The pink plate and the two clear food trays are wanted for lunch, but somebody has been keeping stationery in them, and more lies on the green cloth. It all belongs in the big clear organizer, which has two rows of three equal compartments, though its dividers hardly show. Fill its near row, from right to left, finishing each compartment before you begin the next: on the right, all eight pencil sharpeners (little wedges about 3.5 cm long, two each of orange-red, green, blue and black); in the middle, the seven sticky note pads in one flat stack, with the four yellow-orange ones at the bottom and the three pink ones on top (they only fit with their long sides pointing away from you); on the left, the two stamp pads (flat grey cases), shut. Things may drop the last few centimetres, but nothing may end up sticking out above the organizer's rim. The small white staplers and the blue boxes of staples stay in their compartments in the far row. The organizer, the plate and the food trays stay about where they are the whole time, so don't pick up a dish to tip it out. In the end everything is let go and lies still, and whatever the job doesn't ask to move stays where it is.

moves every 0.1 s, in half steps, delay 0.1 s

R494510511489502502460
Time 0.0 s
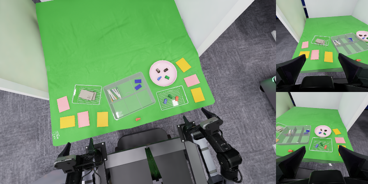C577 R571662261469553579592497538100 L429662224481552584598503520100

R489520524476502506460
R471552546450508508460
R456576562435512509471
R455598558429518503484
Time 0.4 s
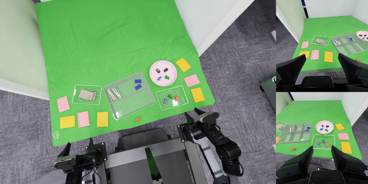C577 R568667264469566568593506536049 L429662224481552584598503520100

R457582539446516501495
R452598533444520492500
R451612548434528479500
R442628559422534471500
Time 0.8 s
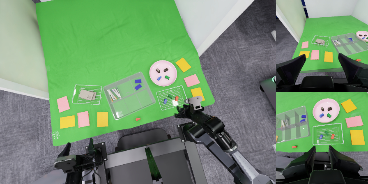C577 R561683271476588540596515523039 L429662224481552584598503520100

R441624563433534472500
R439616564447532475500
R454598548468522483500
R468580533483514491500
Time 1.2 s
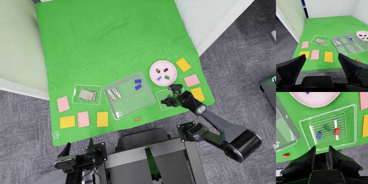C577 R553704279499600504600501503039 L429662224481552584598503520100

R482546519493508498500
R490522512
R493506510
R493502507
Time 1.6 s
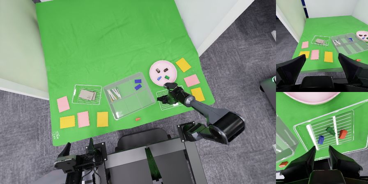C577 R551712281502600499600498499039 L429662224481552584598503520100

R493502507
R493502507
R494500505
R497500503
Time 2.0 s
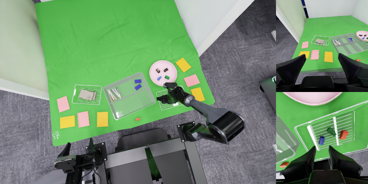C577 R550712282501600499600499499039 L429662224481552584598503520100

hold
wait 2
R501512501500516500494
R501522501500532500494
R503536503501542501500
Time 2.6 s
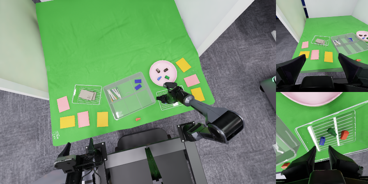C577 R549713282501600499600499495035 L429662224481552584598503520100

R506544500500546500500
R507544496499532499500
R507538496499518499500
R507526496499506499500
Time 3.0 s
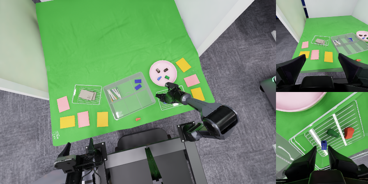C577 R549719284500600500596500473034 L429662224481552584598503520100

R507516496
R509510495
R509506492
R509504492
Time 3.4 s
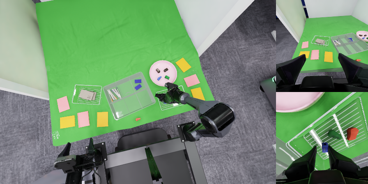C577 R548721284500600501596501471034 L429662224481552584598503520100

R509504492
R509504492497500497474
R509504492497498497474
R507504493499498499486
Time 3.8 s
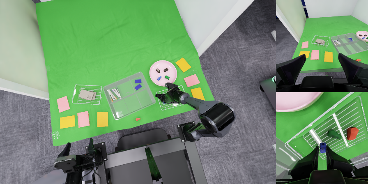C577 R548721284500600500596500471020 L429662224481552584598503520100

R506502495499498499490
R506502495499500499490
R506502495499500499490
R506502495
R506502495
R506502495
R504502496
R506502495
R506502495
R504502496
R506502497
R504480496
R503458497499496499490
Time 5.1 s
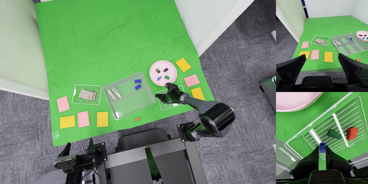C577 R549721284500600501596501471018 L429662224481552584598503520100

R484416501499472499490
R461380511501448499490
R438386519504414502490
R428410520503388503490
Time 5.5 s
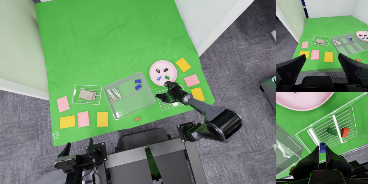C577 R547710283502600499599498487018 L429662224481552584598503520100

R430442516501372501490
R433460516501368501490
R434476514501366501490
R434482514501366501490
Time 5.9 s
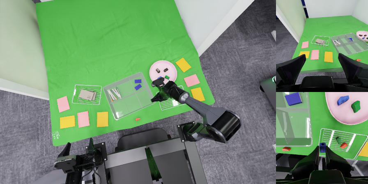C577 R537702286501600500585499552018 L429662224481552584598503520100

R433484516503366503490
R431486514503366503490
R427488515503366503490
R424492515503366503490
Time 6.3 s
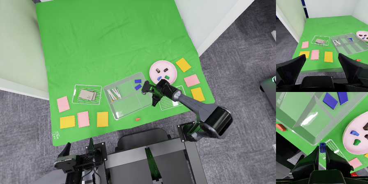C577 R529702288501600500528500596018 L429662224481552584598503520100

R424514515503384503490
R426536514501402504490
R442558510501440504490
R454566509503468506490
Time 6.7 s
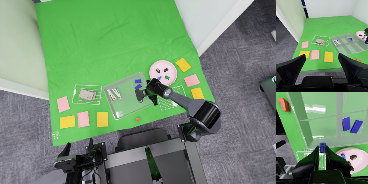C577 R521706289503600499466502594018 L429662224481552584598503520100

R466558507502488509490
R476556503501496507490
R480522502503498506490
R480504502503498506490
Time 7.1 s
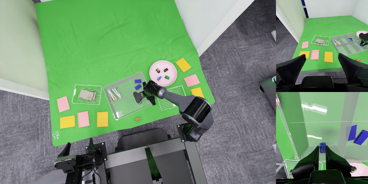C577 R518716290502600499458502591018 L429662224481552584598503520100

R483496502501498504517
R483494502501498504517
R483494502501500504512
R483492502
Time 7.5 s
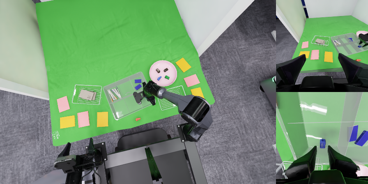C577 R518717290502600499458502591033 L429662224481552584598503520100

R484492504
R486492502
R490494501
R494496500
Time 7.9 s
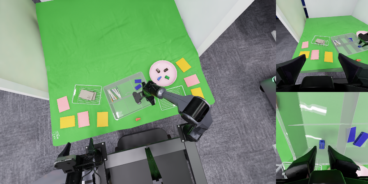C577 R516717290501600500458501591034 L429662224481552584598503520100

hold
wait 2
R500478500
R501456501
R517432501501506501500
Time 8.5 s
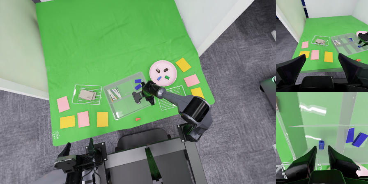C577 R515716291500600500458500591034 L429662224481552584598503520100

R535418497500514500500
R584438496499548499507
R626464495494580497507
R655492493493608495500
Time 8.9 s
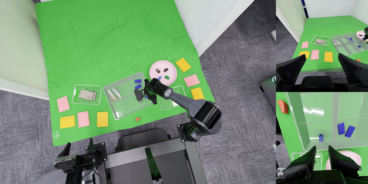C577 R521704291497600503471497596038 L429662224481552584598503520100

R659504492493622495500
R656520495496622498500
R654532496499616499500
R616548499500580500500
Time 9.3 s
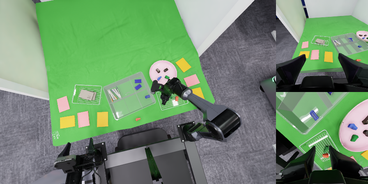C577 R546704291500600500536500593040 L429662224481552584598503520100

R578558499501546499500
R540542499501518499500
R521526497500508497500
R514514495
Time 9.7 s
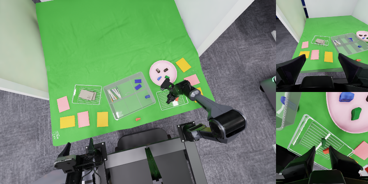C577 R557711291499600501560500580040 L429662224481552584598503520100

R513510493
R513510493
R513510493
R510508493
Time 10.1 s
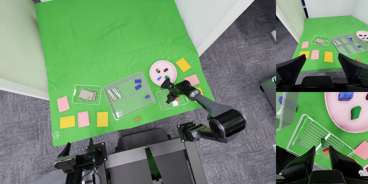C577 R557711291499600501561500579040 L429662224481552584598503520100

R507504496
R504502499
hold
hold
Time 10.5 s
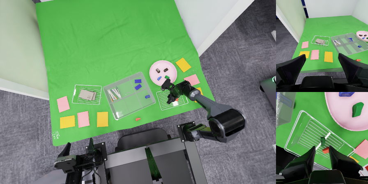C577 R559712291501600500561499579040 L429662224481552584598503520100

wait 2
R501512499500496500500
R503524497500492500500
R504536499499490501500
R504542499501488501500
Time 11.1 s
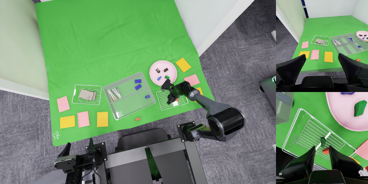C577 R559714290501600500560500580040 L429662224481552584598503520100

R503538503501492501500
R498532504
R497520508
R497512506
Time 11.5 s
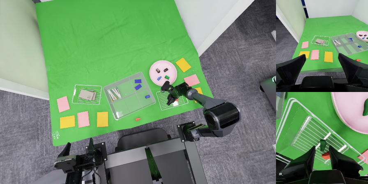C577 R559720290500600500557500582040 L429662224481552584598503520100

R498504504
R498500504
R498500504500498500467
R500500503500498500467
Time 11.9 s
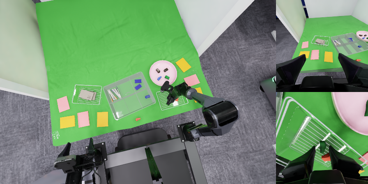C577 R559722291500600500557500582033 L429662224481552584598503520100

R498498504500498500481
R498498504501498501492
R498498504501498501492
R497498503500500500492
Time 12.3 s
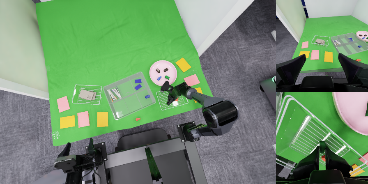C577 R559722291500600500556500583016 L429662224481552584598503520100

R497498503
R497498503
hold
hold
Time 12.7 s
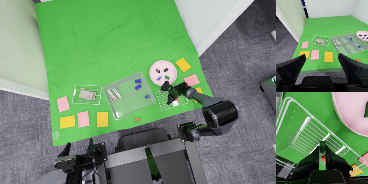C577 R559722291500600500556500583016 L429662224481552584598503520100

hold
hold
R499478499
R496456498
R473414500500488500490
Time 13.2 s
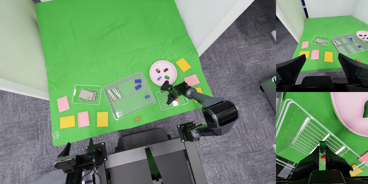C577 R559720291500600500556500583016 L429662224481552584598503520100

R450384502500478500490
R405390503500444500490
R371410505500414500490
R345446507499388499490
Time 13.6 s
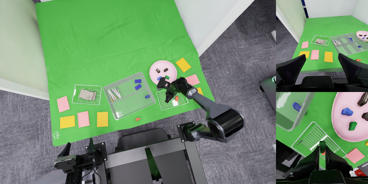C577 R549704294500600502540498592016 L429662224481552584598503520100

R337474506499376499490
R350494505497390497490
R363498504496406498490
R408524501496440498490
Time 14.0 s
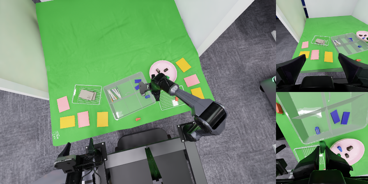C577 R522700297499600502478498598016 L429662224481552584598503520100

R445550496497466500490
R478574493497486500490
R487584501
R494570500
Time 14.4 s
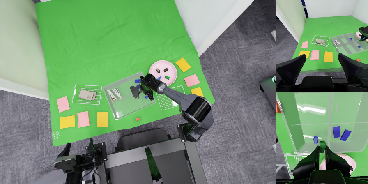C577 R513708297500600500459500591016 L429662224481552584598503520100

R497554497
R499528496
R500514494
R500506494500498500514
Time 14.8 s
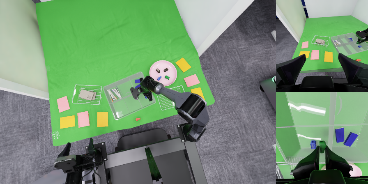C577 R513716297500600500459500591016 L429662224481552584598503520100

R503504494500498500513
R503504494499498501509
R503504494
R502502496
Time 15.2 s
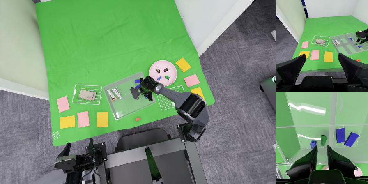C577 R513716297500600500459500591028 L429662224481552584598503520100

hold
hold
hold
hold
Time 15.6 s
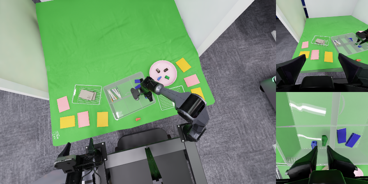C577 R513717296500600500458500591028 L429662224481552584598503520100

hold
R500478500
R500460500
R511436498500508500500
R524420497499514499500
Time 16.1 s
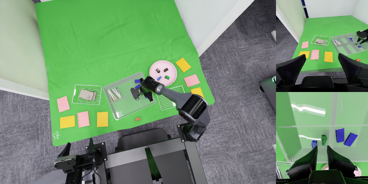C577 R513714296499600501458499591028 L429662224481552584598503520100

R557432491499546499513
R590454488499574499513
R607480483496602498507
R614498482494614497500
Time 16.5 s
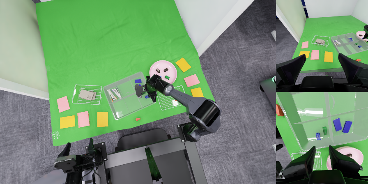C577 R522703295498600501482499598040 L429662224481552584598503520100

R605502484496620498500
R598500488500622500500
R592500491501624499500
R594502492501624499500
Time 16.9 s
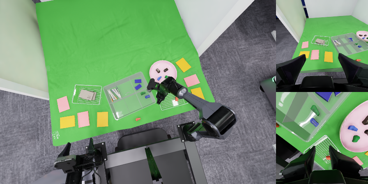C577 R539703291500600498547502588040 L429662224481552584598503520100

R598506491501622499500
R602508490501622499500
R609518489501616499500
R618528489501612499500
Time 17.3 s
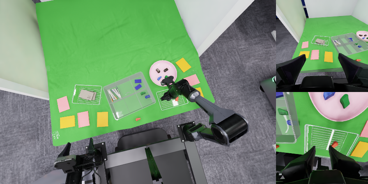C577 R555704288499600498592501538040 L429662224481552584598503520100

R594542492501582499500
R565550497501552499500
R534536501503524497500
R517522504500510497500
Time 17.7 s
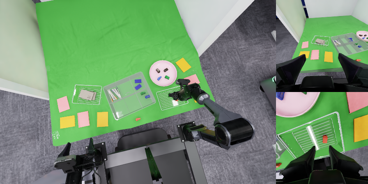C577 R568710287499600499600501495040 L429662224481552584598503520100

R510510502
R508506500
R507504502
R508504500
R507504502
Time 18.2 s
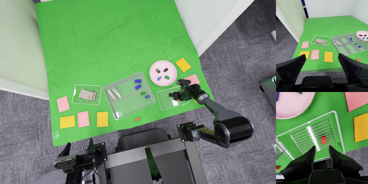C577 R569712287499600500600500492040 L429662224481552584598503520100

R504502502
hold
hold
hold
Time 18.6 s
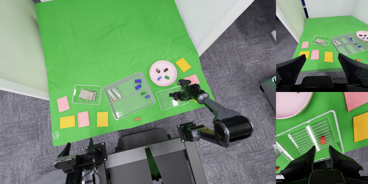C577 R570712287501600499600499492040 L429662224481552584598503520100

R500510503500502500500
R503522506501504501500
R504536507503506500500
R504544504503508500500
R503542500
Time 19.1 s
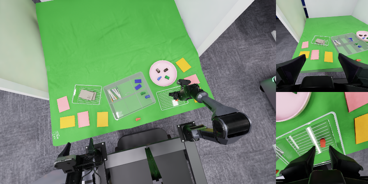C577 R570716288500600500599500490040 L429662224481552584598503520100

R501536501
R500522503
R500514503
R501506499
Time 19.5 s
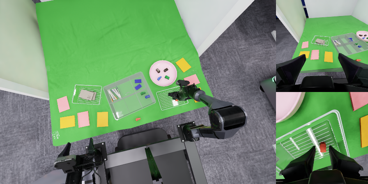C577 R570721289501600500599500488040 L429662224481552584598503520100

hold
R500502497500500500467
R500502497500500500467
R500502497500500500481
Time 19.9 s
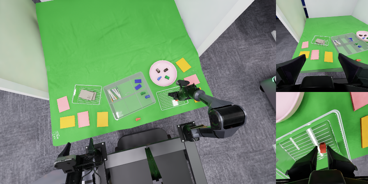C577 R570721289501600500599500488023 L429662224481552584598503520100

R500502497499500501490
R500502497497500500490
R499502496497500500490
R499500496
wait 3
R496478498500498500490
R493456498500496500490
R459424500500472500490
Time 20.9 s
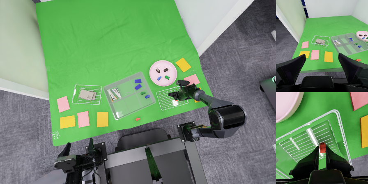C577 R571721288501600499599499488018 L429662224481552584598503520100

R425398507503450500490
R388406508504416502490
R374426505503392503490
R372452503501376501490
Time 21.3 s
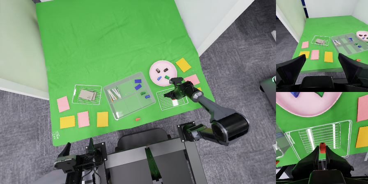C577 R558708289501600500598499520018 L429662224481552584598503520100

R377468502501370501490
R382482502501368501490
R385486502501368501490
R381490504501368501490
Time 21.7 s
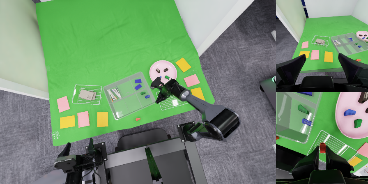C577 R539704289501600500560499580018 L429662224481552584598503520100

R377490502503368500490
R367506503503374500490
R361522503501378501490
R389542504501412501490
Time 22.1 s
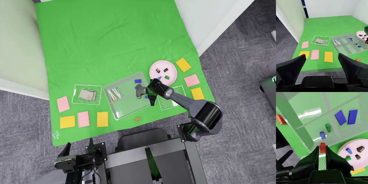C577 R518706290501600500491500600018 L429662224481552584598503520100

R421554502501444504490
R455546501501474504490
R469532504503488506490
R477510508504496507490
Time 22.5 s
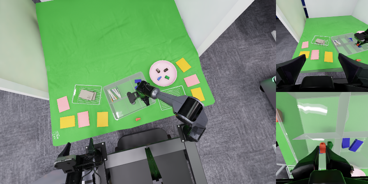C577 R509716289503600498460503592018 L429662224481552584598503520100

R480496508504498507490
R484494506504498507519
R486494505503500506519
R486494505503500506513
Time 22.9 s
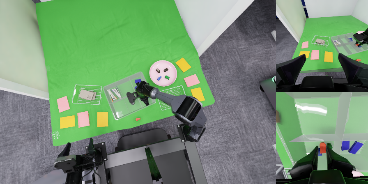C577 R508717289502600499459502591029 L429662224481552584598503520100

R487494504
R488492505
R490492504
R493494501
